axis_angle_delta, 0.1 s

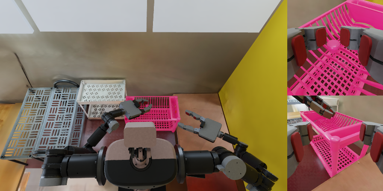R 380 -320 316, 57 79 -22, 81 -59 0, 106. L 534 -73 272, 49 -72 -49, -83 -56 0, 23. Camera -151 -4 1473, 54 -2 -84, -3 -100 0

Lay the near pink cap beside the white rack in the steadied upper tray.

right position: 0.1 -0.2 0.0; rotation: -0.25 -0.50 -0.83 0.3; gripper: 10.5
left position: 0.1 0.0 -1.1; rotation: -0.93 -0.27 0.25 0.3; gripper: 2.3
